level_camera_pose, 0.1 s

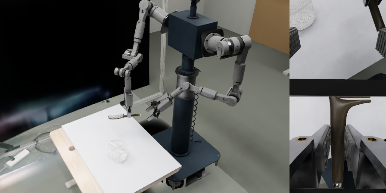R -109 1161 1476, -1 100 1, -21 -1 98, 15. L 17 1122 1418, -74 67 -6, -8 1 100, 81. Base. Camera 1327, 0 56 83, 100 0 0
R473790619499600501479499598015 L504781604426567494492501600081 B500500500

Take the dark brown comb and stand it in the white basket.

R477788615500600500492500600000 L504780612426567497496500600081
